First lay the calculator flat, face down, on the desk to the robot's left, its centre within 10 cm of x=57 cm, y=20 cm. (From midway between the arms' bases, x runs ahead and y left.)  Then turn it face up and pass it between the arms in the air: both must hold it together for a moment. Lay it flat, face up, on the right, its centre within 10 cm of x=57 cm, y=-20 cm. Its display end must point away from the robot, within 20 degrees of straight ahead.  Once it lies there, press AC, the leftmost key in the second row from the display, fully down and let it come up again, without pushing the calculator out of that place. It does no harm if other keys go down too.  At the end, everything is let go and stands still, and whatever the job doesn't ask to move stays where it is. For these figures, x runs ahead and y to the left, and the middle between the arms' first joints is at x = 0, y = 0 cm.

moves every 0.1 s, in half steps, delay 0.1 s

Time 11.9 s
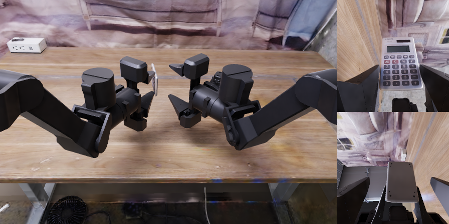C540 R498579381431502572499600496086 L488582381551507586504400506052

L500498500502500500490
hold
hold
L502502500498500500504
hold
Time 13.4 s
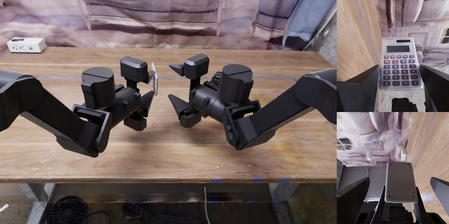C540 R498579381431502572499600496086 L489582381551507586505400506052

R489500509 L498500500500500500504
R479500523498500502495
R466500530498498504495
R462504534498498504495 L500502500500500500490
R460504532498498504500
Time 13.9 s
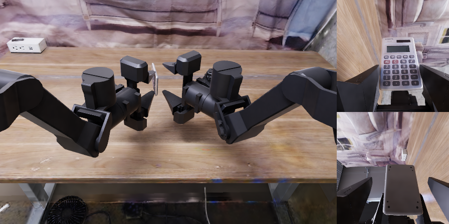C540 R493580386430502571498600496080 L489582381551507586505400506052

R471502522
R481502515498498502500 L500500500500500500504
R490500507500498502467
R498500504500500502467
R500500500500500500481 L500500500500500500490
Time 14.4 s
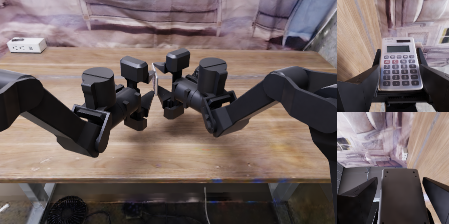C540 R488581390429501571496600494058 L489582381551507586505400505052

R500500500500500500493
R500500500500500500493
R500500500500500500493 L500498500500500500504
hold
L500500500500500500490
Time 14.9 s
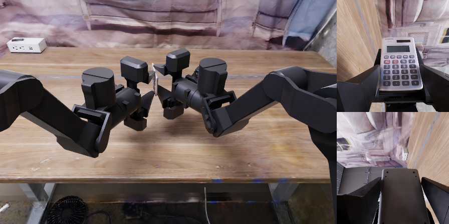C540 R487581390429501571496600494052 L489582381551507586505400505052

L500498500500500500535
L498500500500500500535
L500500500500500500524
hold
L494502494
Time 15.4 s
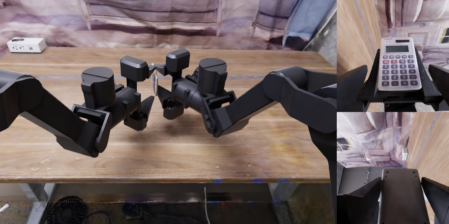C540 R487581390429501571496600494052 L489582381551507586505400505087

L489500485
L476500471
L468500460500498502500
R506500494 L453510485497490512500
R513502491 L441516513493482522500
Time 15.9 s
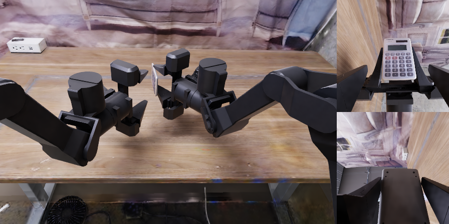C540 R488581390429501571496600494052 L483582376550508586506400506086

R504510496503504490490 L421524552486472537500
R496516504505506480490 L410530577481468547500
R473528521510508462490 L396528579477468555500
R458540538515510449490 L386530570473468557500
R446544541517508439490 L381522552469472558500
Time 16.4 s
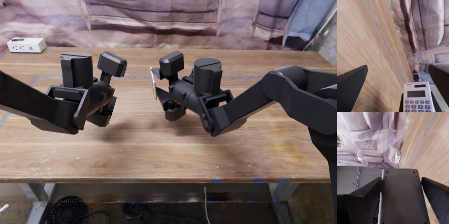C540 R485585392433510573514599499052 L462589390521535591538411525086

R444544537515506437490 L376520537465476558500
R444542527515504435490 L377510516461482556500
R447542519515502435490 L376508501457484554500
R451540511513498435490 L379498484455488552500
R456538508511494435490 L377492473451490551500
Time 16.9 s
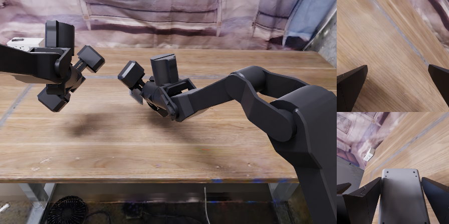C540 R473596398445532577561579511052 L434593396486562578565447554086

R460536500511492435504 L388486460452494546500
R460532494511490435500 L402482455452498540500
R466528490509488436490 L432486462465498526500
R467528486509486436490 L457488476477500517500
R473530487509488444490 L483494489490500507500
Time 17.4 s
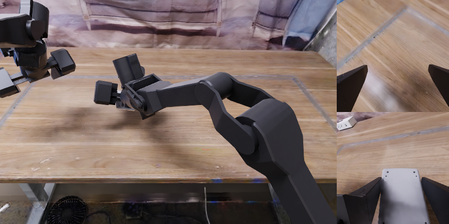C540 R462606397463553576592528526052 L407589386458577548574499567086

R475534489507490452490 L494496498
R476544493504492470490
R480550497501494482490
R486544499500498492490
R490528501
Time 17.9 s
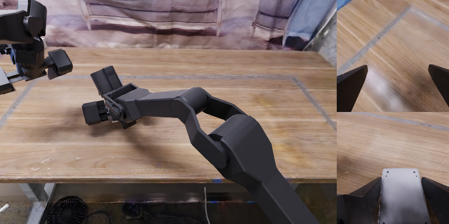C540 R456617395473560575594498535052 L406589386457578546574502567086

R494510500
hold
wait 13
R502506502
R502508502
R500510500
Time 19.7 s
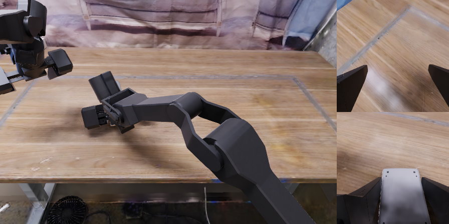C540 R455619395473560575594498535052 L406589386457578546574502567086

R498508498
R498508498
R500500500
R500500500
hold
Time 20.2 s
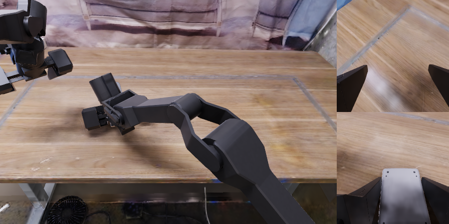C540 R455620395473560576594498535052 L406589386457578546574502567086

hold
R500500500
R500498500
R500496500500500500514
R500498500500500500509
R498496498500500500520
R500498500500500500510
R500492500500500500510
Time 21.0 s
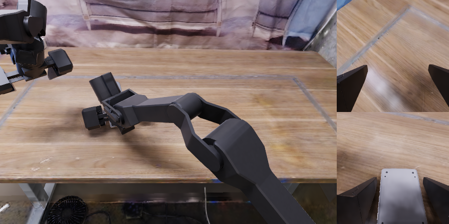C540 R455620395474560575594498535066 L406589386457578546574502567086

R500484500
R506462496500500502500
R514436495500502504500
R534420502495506510500
R552412511491508516500
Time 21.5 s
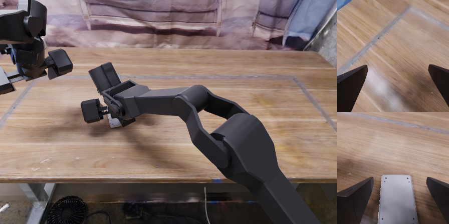C540 R456613394473560575594498535075 L406589386457578546574502567086

R575410524487510523500 L514508505500504500500
R587412531485512527500 L527514511500506500500
R591412527485514527500 L559530519500514500500
R593412523487514527500 L583540526500520500500
R593412513486514529506 L603552527500524500500
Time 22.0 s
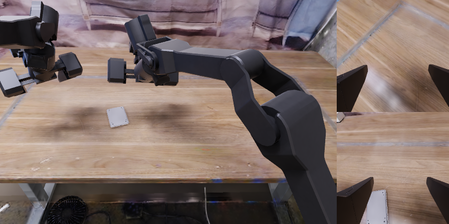C540 R477589401470563572595522521075 L414593388460578548578502562086

R594412507486514529506 L613556526500526500500
R598416497486514529505 L617558518500526500500
R599414489486514529500 L620556512500526500500
R597414479486514529500 L610554504500524500500
R597414475486514531500 L602550499500522500500
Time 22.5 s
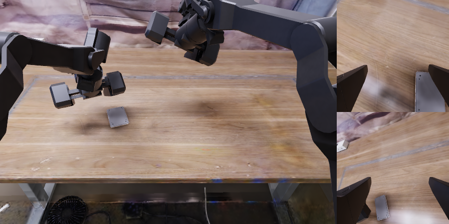C540 R498569402464562569589545506082 L439605393470578556589502545086

R588422469488512529500 L572534498500516500500
R578428464491512528500 L546522496500510500500
R554450471493508518500 L518510499
R533468480495506512500 L506504498
R513486491498502506500 L500500500
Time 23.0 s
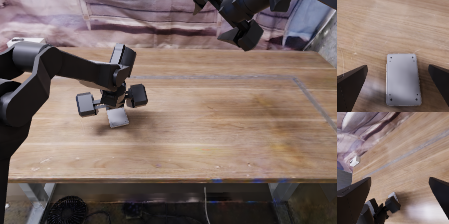C540 R520549395458560568575565490082 L456613392478578559594502533086

R504494496
hold
hold
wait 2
L504506504
L506516506
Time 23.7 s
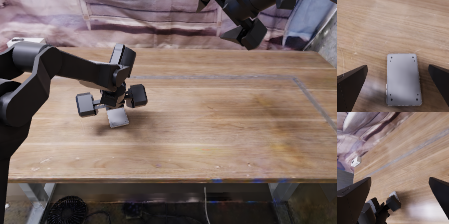C540 R521548394457559568574566489082 L456614392478578559594502534086

L507526510500502500490
L507534512500502500490
L505530510
L504524506
L500514502
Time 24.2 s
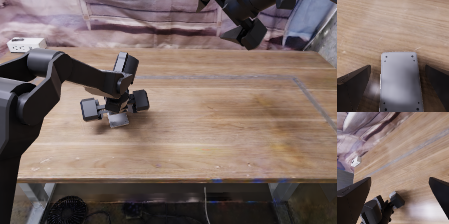C540 R521548394457559568574566489082 L457620394478578559594502533076

L500510500
L498506500
hold
hold
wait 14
L500498500500500500469
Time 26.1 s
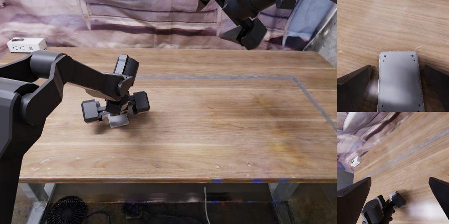C540 R521548394457559568574566489082 L457621394478577559594502533076

L502496500500500500469
L500496500500500500484
L500498500500500500493
L500500500500500500493
L502500498500500500493
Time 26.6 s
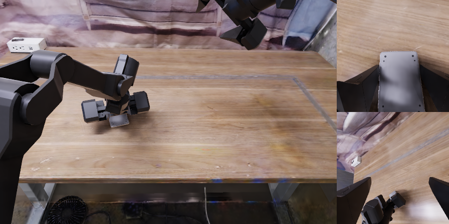C540 R521548394457559568574566489082 L457621394478578559594502533053

L502490498
L500482498
L508462500504498496490
L514448503507496490490
L531446520517490475490
L544454532526484461504
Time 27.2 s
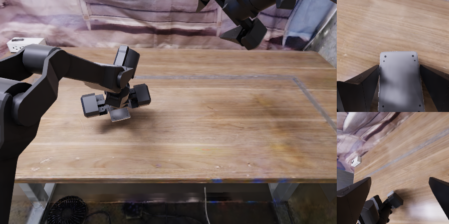C540 R521548394457559568574566489082 L458615395479577560594499534052

L554464547533482450500
L557468553533482444490
L559466551533484440490
L561464549531486438490
L562460543529490435490
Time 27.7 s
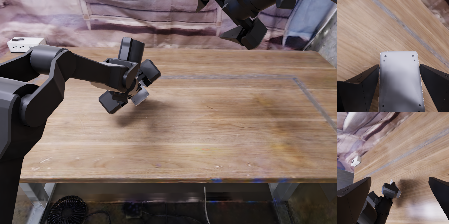C540 R521548394457559568574566489082 L473605407500561579574447542052

L560458539528492433490
L558454533524496433504
L559448529524498433490
L559442521522504431493
L559442515520506431493
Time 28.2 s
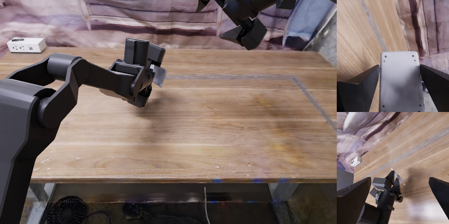C540 R521548394457559568574566489082 L486596416519539590533411531052

L558440507518512431493
L554440501518514431490
L550440493516520433490
L551438487513524435490
R494502500498502500500 L549436479511528437490
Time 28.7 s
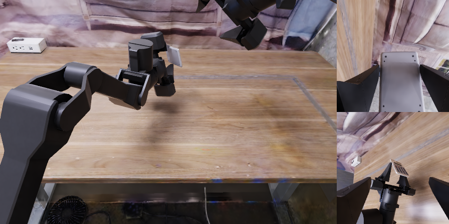C540 R521548394457559568574566489082 L500581419540506592477404516052

R492504500496506500500 L546438472511532437504
R482506495492512500500 L540446466509534442500
R474506493490516497500 L534450462507534448490
R478506493492514498500 L524464469504526466490
R484504495494510498500 L515476479503518478490
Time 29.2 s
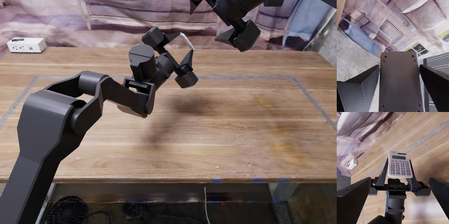C540 R517549393464563568574564480082 L511566412556471578433429522052

R494502500 L507490490503508490490
R500498500 L500496496
L500498500
hold
hold
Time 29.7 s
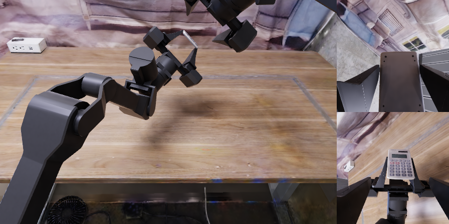C540 R516549393467565568574563476082 L513564410558466574430434525052

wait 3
L500498498500500500504
L500502500500500500490
L498500500500500500493
L502500500500500500493
L500500500500500500493
hold
